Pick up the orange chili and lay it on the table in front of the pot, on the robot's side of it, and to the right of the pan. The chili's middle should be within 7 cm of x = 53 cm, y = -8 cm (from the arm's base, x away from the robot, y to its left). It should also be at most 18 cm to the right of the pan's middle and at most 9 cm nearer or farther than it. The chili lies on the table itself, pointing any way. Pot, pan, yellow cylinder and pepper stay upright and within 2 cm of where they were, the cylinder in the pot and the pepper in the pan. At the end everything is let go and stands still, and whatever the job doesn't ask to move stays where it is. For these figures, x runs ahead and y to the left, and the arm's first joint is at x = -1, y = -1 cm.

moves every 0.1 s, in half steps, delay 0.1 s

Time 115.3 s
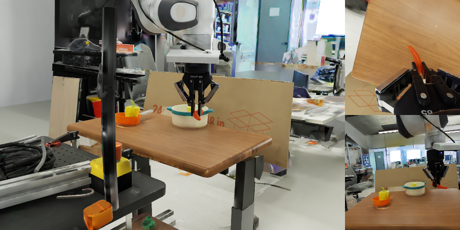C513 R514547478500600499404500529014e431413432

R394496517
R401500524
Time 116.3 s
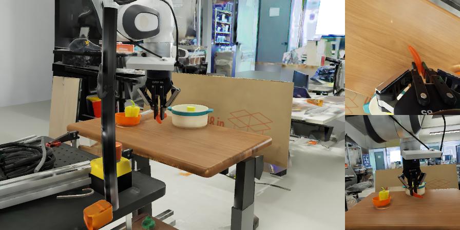C513 R489553489500600500404500529013e422409435

R492536508
R494530508
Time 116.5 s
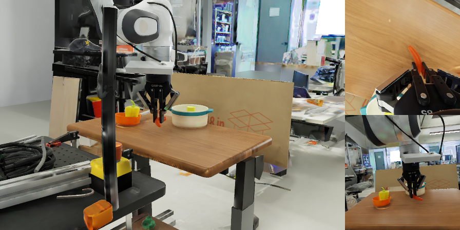C513 R488556489500600499404500529013e424410436

R496526509
R496524509
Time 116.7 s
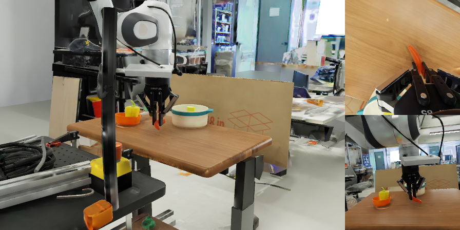C513 R488557490500600499404500529013e424411437

R498524510
R498522510
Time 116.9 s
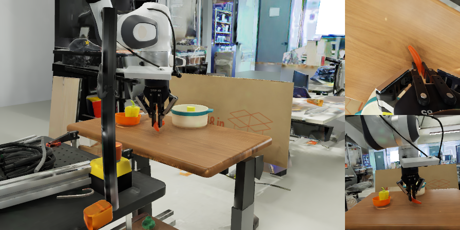C513 R487559490500600499404500529013e425412438

R501518509
R501512507
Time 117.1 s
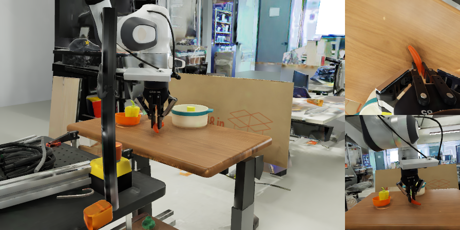C513 R487560490500600499404500529013e425412438

R504508506
R504506506
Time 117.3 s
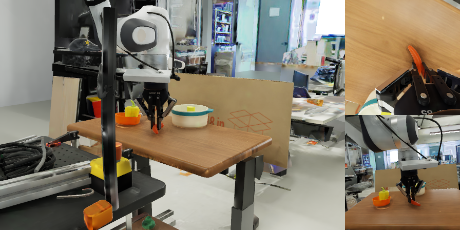C513 R487560490500600499404500529013e425412438

R506506507
R504506506
R505504504
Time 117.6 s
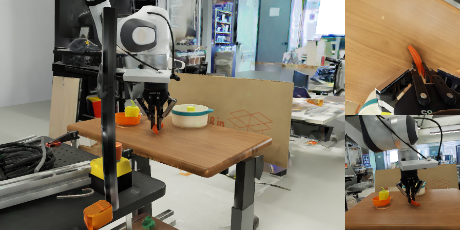C513 R487561491500600499404500529013e425413438

R505504504
R504502502
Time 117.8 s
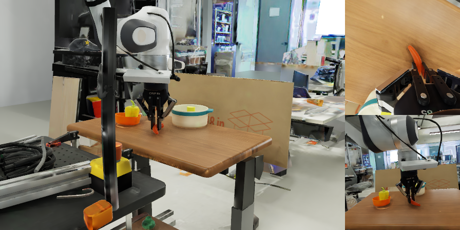C513 R487561491500600500404500529013e425413439

hold
hold
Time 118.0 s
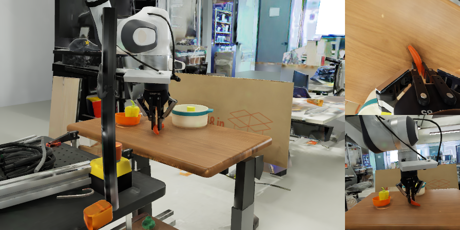C513 R487561491500600500404500529013e426413439

hold
hold
R501500498500500500532
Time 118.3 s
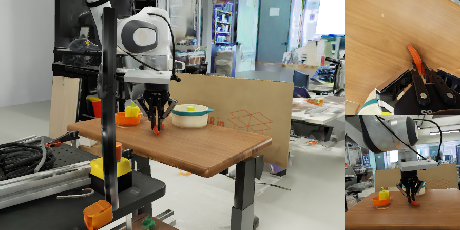C513 R487561491500600500404500529013e426413439

R501500498500500500532
R501500498500502500532
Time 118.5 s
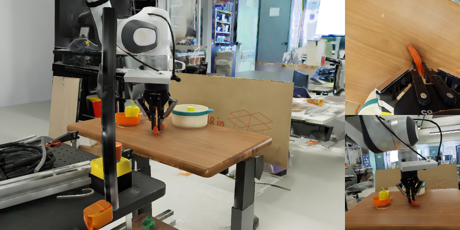C513 R487561491500600500404500529022e426413439

R500500500500502500523
R500500500500500500515
